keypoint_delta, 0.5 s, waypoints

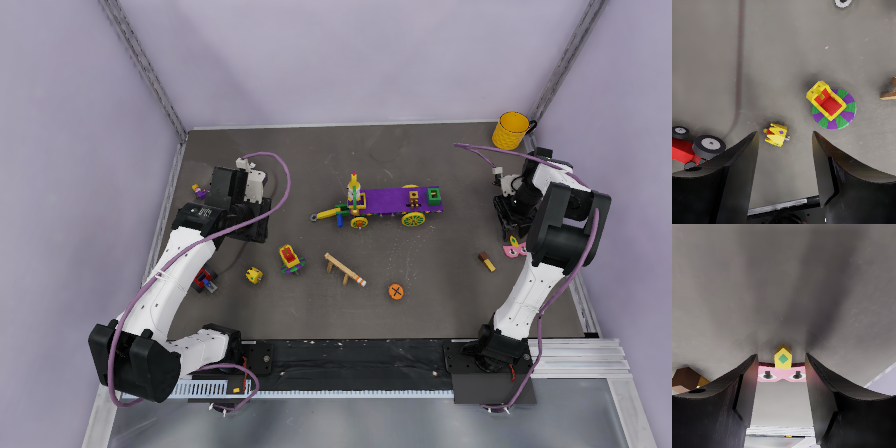R 447 934 484, -1 100 2, 98 1 21, 41. L -226 784 429, 14 83 54, 97 0 -24, 46. Camera 954, -4 87 49, 100 4 0

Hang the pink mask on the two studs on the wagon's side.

R500505499498501497507500497 L500500500504499499496499502
